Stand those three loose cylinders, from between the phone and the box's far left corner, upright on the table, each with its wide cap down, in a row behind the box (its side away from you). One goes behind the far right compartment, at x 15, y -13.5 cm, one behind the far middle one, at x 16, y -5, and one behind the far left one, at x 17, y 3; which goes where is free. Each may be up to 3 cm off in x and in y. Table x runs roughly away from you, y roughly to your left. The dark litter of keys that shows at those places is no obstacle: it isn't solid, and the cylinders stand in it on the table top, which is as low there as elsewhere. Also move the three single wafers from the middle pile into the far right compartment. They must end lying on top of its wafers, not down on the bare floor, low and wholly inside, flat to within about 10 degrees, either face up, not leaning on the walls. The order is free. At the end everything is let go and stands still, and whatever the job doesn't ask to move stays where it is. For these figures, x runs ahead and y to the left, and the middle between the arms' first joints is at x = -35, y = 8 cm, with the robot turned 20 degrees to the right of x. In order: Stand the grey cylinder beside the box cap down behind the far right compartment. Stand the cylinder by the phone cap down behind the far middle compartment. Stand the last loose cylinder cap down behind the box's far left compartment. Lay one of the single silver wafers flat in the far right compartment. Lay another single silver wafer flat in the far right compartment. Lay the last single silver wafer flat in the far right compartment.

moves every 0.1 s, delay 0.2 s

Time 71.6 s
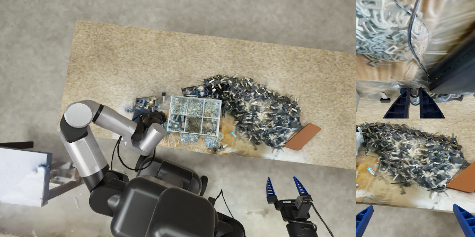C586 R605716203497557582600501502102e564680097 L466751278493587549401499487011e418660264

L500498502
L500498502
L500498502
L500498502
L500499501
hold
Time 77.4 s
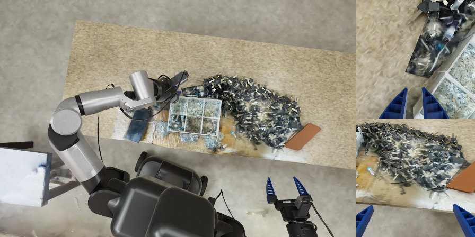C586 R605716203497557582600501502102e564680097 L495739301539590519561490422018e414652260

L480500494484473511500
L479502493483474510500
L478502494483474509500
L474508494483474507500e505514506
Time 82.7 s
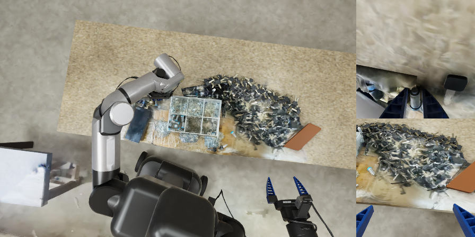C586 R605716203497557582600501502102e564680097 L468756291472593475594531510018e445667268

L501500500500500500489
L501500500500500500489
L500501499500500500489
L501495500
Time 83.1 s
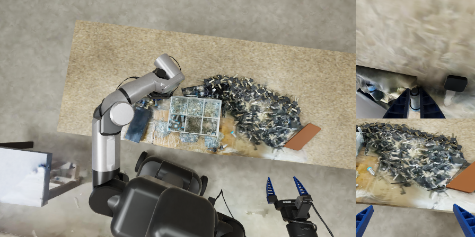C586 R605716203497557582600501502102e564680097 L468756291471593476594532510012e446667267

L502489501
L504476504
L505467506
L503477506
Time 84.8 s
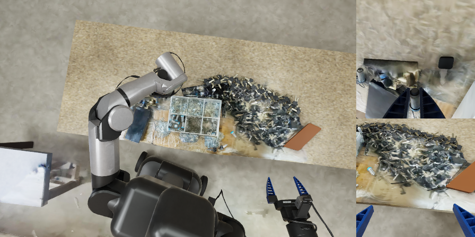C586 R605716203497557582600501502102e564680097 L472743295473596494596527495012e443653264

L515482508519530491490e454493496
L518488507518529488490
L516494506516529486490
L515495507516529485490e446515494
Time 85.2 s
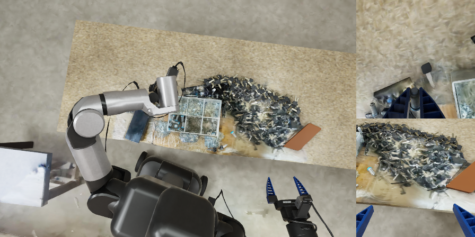C586 R605716203497557582600501502102e564680097 L479736299492595531589521460012e427646260

L513498507515528484490e441527493
L515502505512528482490
L513502505510527481490
L511502506509527480490
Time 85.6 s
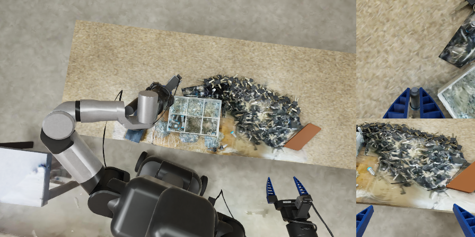C586 R605716203497557582600501502102e564680097 L487734303533582547568514428012e407652257

L509506507507526479490e469525487
L509509508507523479490e492513499
L503507507503511487490
L498506501501504498490
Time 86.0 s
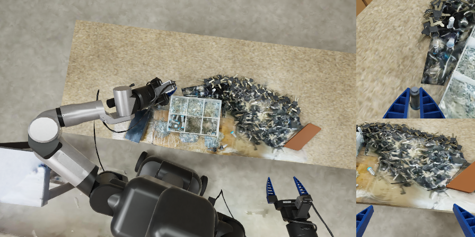C586 R605716203497557582600501502102e564680097 L493734305569563537541509409012e394658252

hold
hold
hold
hold
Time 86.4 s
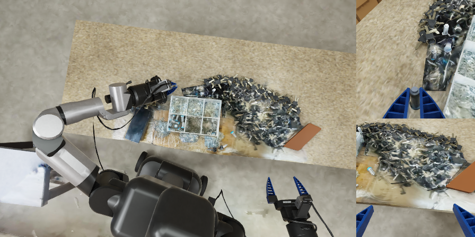C586 R605716203497557582600501502102e564680097 L494735306575558533535508407012e396657253

L502501502498499503490
L503501505496498507490
L507500506495503509490
L508501506493507510490
L510504503493516507490e506530513
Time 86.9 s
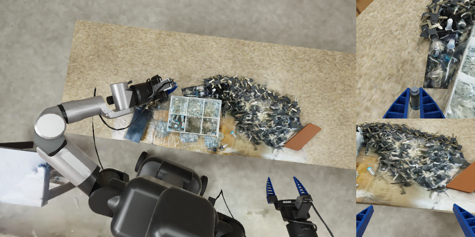C586 R605716203497557582600501502102e564680097 L494736308569564533536509407012e399657255

L515504499493524503490e509540516
L514506498495526492490e505550513
L515507498496526482490e505560511
L512510499497520474490e502568505
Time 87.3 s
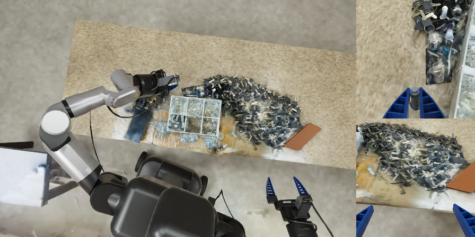C586 R605716203497557582600501502102e564680097 L496738309567571519519507402012e401664258

L511511501497513468490e503574499
L507513502496504468490e502571493
L503516503495498472490e504563488
L501515501496496481490
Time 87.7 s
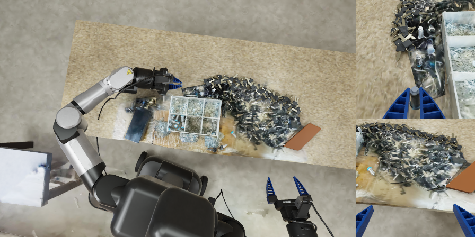C586 R605716203497557582600501502102e564680097 L501742309590543498497503400012e403687259

L503510500498497487490
L502510499498498493490
L501512500
L500509500
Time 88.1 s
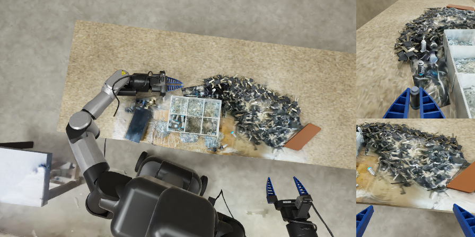C586 R605716203497557582600501502102e564680097 L502747309597524501501500400012e405703256

L501506499
L501504499
L501504500
L501502500
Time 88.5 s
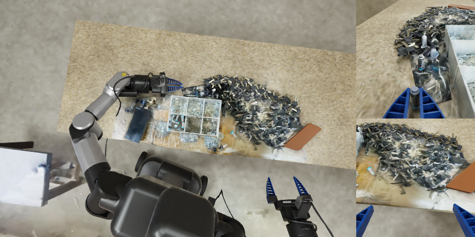C586 R605716203497557582600501502102e564680097 L502750309597523501501500400012e406705255

hold
L501499499500501500514
L501499499500501500506
hold
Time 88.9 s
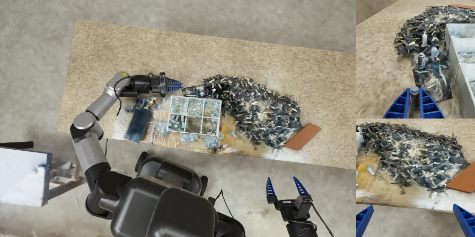C586 R605716203497557582600501502102e564680097 L502751309597523501501500400013e407706255

hold
hold
hold
hold
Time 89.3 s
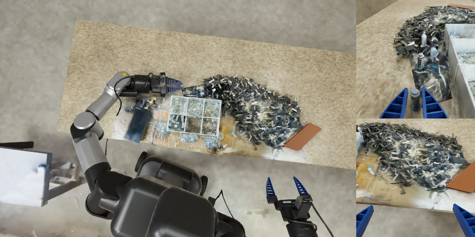C586 R605716203497557582600501502102e564680097 L502751309597523501501500400018e406705255

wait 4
L495495499
L491489499
L490473491501500502494
L493460482501501503494
L493469466502507511500
L493484455504513519500
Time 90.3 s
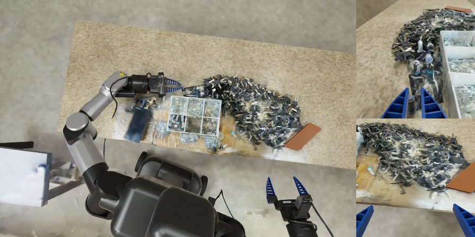C586 R605716203497557582600501502102e564680097 L499740305597525499499500400013e400697254

L493492448506517525500
L493497446507519528500
L493498445509520528500e504464503
L493498446511520527500e509473505
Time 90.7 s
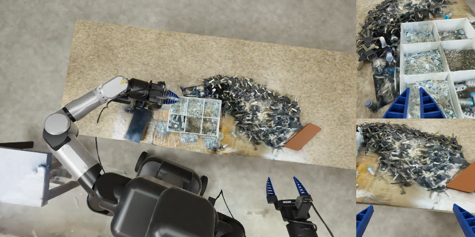C586 R605716203497557582600501502102e564680097 L496737283579558481477501403012e394678255

L494497446514520525500
L494498445515520525500
L495498444515521525500
L495498444515521524500
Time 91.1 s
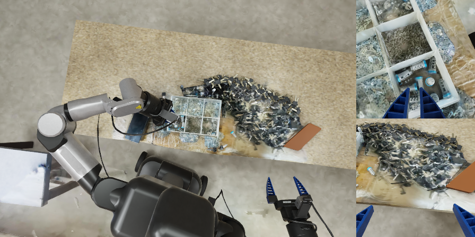C586 R605716203497557582600501502102e564680097 L492738260543587477451501413012e401667258

L498498468509513513500e532494513
L500499491503505503500e510502504
hold
hold
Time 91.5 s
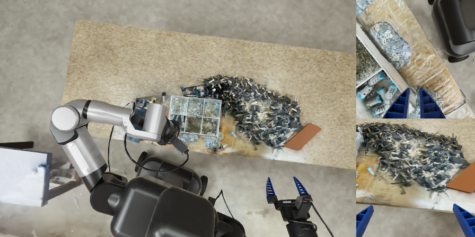C586 R605716203497557582600501502102e564680097 L491737247520597483435500424012e415662264

hold
L523500496508494511500
L546500492516487523500
L553504489516491521500
L545510493513492518500
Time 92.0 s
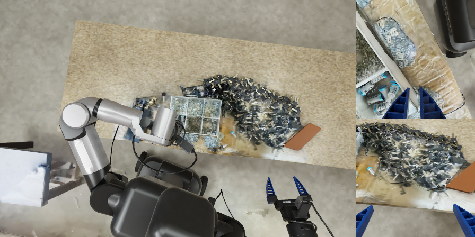C586 R605716203497557582600501502102e564680097 L497738246509599492443498418012e426661265

L531523495507495511500e564495479
L522533495502499503500e537501485
L508521502
L502505501
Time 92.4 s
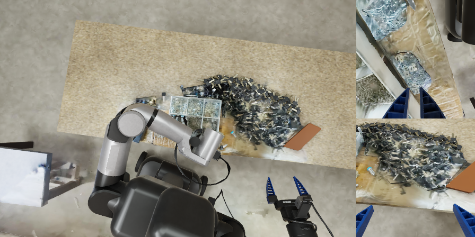C586 R605716203497557582600501502102e564680097 L514745242488599506452499412012e463658260

hold
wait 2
L500509501
L499518502501501500500
L498518501
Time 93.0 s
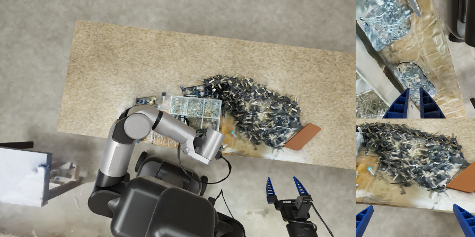C586 R605716203497557582600501502102e564680097 L515748243488599506452500412012e466659259

L498513499e505495496
L499509499e505491495
L498505502
L499503501
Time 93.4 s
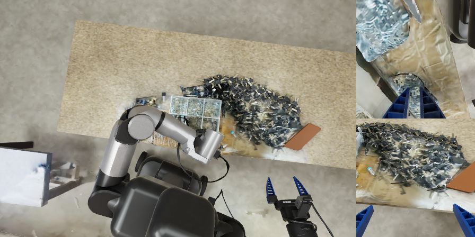C586 R605716203497557582600501502102e564680097 L515755243488599507451500413012e468660259

L499502501
hold
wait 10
L500501501500500500488
L500501501500500500488
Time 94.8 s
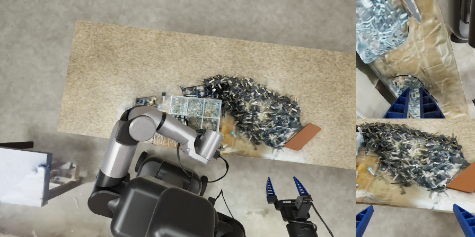C586 R605716203497557582600501502102e564680097 L515755243488599507451500413012e468659258

L499500501
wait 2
L500495500
L500490500
L502481499
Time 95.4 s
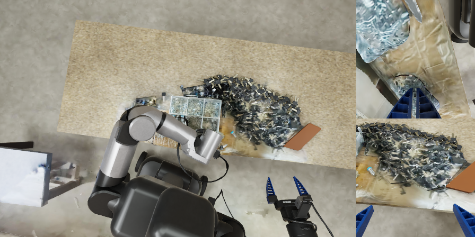C586 R605716203497557582600501502102e564680097 L514755243488599507451500413005e468658258

L503475499
L503483500
L502493500
L501498500
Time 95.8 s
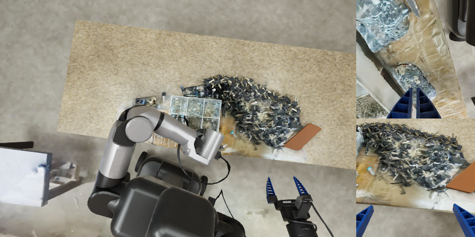C586 R605716203497557582600501502102e564680097 L515749243487599507451500413005e467656258

L501498500
L501498500
L500498499
L501498500
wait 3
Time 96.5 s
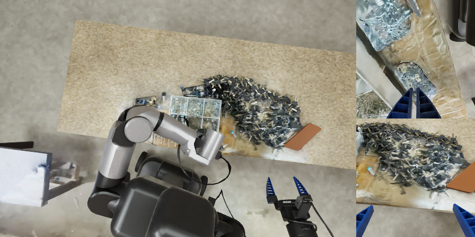C586 R605716203497557582600501502102e564680097 L515748243488599507451500413005e466654257

hold
L500484500500505500496
L500468501500510500496
L506474509500519500496
L509488516500527500496
L511496519500530499496
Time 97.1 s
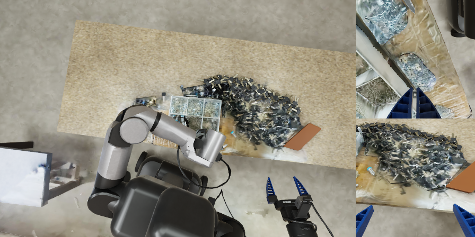C586 R605716203497557582600501502102e564680097 L515740243488599508440500420005e465652257

L511499520500532499496
L511501521500532500496
L511501521500532500496e496502502
L512501522500532500496e495501503
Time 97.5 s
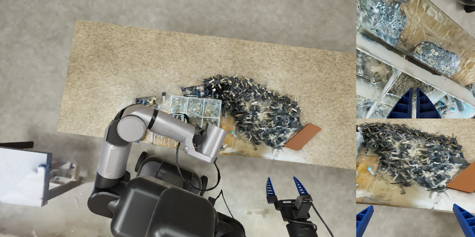C586 R605716203497557582600501502102e564680097 L520738252494599513410500457005e463652258

L511500524500532500496
L511501522499532499496
L511502522499532499496
L512502522500532500496
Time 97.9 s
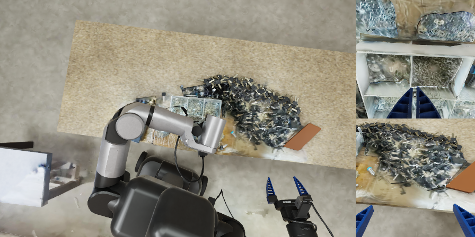C586 R605716203497557582600501502102e564680097 L525738262502599514401500514005e461655260

L512501521500532500496
L512502520500532499496
L512503520499532499496
L511504520499530500496e504507500
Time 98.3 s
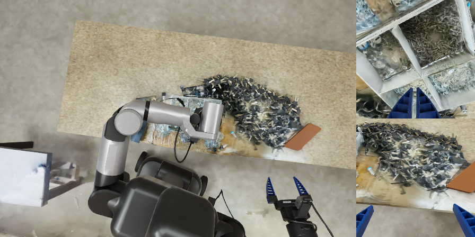C586 R605716203497557582600501502102e564680097 L530737270507599512417499556005e460658262

L511506518499529500496e507507499
L509510517500526500496
L508514514500522500496
L505525506499512500496
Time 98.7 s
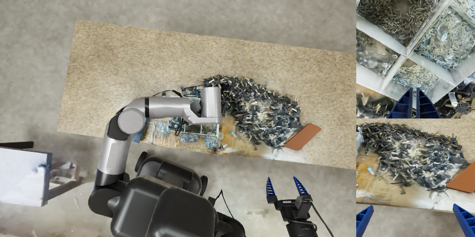C586 R605716203497557582600501502102e564680097 L534739278512599507452499588005e461662262

L503533501499503500496
L500530499
L500522499
L501514500
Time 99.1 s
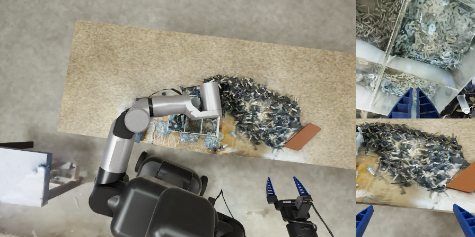C586 R605716203497557582600501502102e564680097 L536749281514599505466500594005e464669262

L500510499
L500506499
L500504499
L500503499500501500514
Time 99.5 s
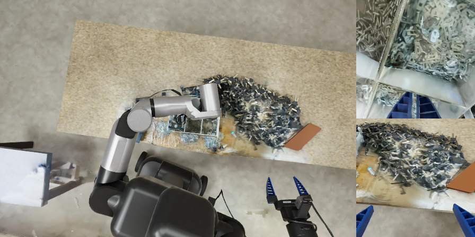C586 R605716203497557582600501502102e564680097 L536753281514599505466500594005e464671263

L500503499500501500506
L500502499
hold
hold
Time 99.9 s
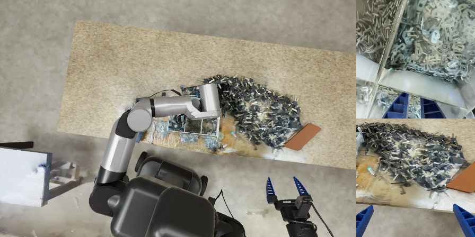C586 R605716203497557582600501502102e564680097 L537753281514599505467500594011e464671263

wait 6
L499494499
L499488499
L493472491
L488461482
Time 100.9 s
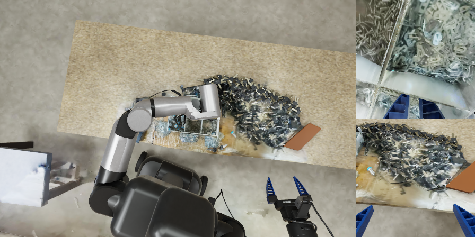C586 R605716203497557582600501502102e564680097 L536752280513599505467500595011e463669263

L484460475501496498507
L481465471502491497507
L476478465504483494500
L474489461506476492500
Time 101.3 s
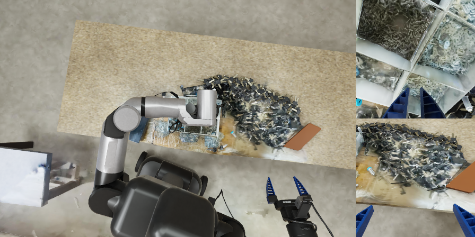C586 R605716203497557582600501502102e564680097 L531739272514599506461500592015e456661264

L470497457506474492500
L470499457508472492500
L475509464507478494500
L479518470505484496500
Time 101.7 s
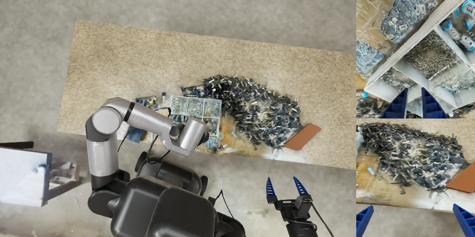C586 R605716203497557582600501502102e564680097 L521736256520596518432500573017e447652263

L486529479502495499500e515518505
L492535489e513527508
L495523494
L497507497
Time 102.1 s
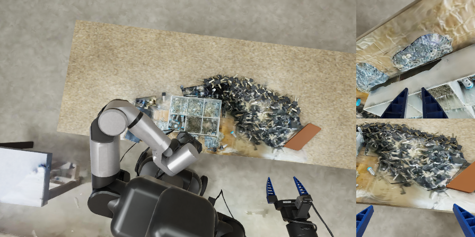C586 R605716203497557582600501502102e564680097 L514744246521594528420500559017e451652262

hold
hold
L501508502
L502517504501499500500
L501517503
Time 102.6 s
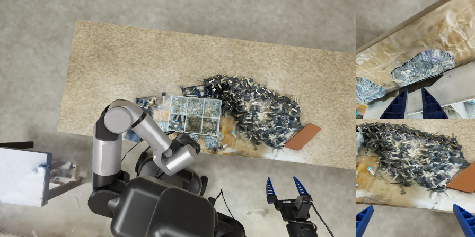C586 R605716203497557582600501502102e564680097 L514749246521594528420500560017e453656264

L500512502
L500507501
L500506500
L500503500
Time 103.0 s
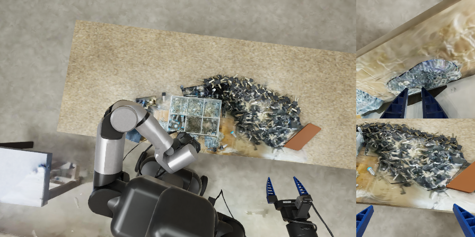C586 R605716203497557582600501502102e564680097 L514754246520594528419500559017e454659264

Le501495498
Le501495498
hold
hold
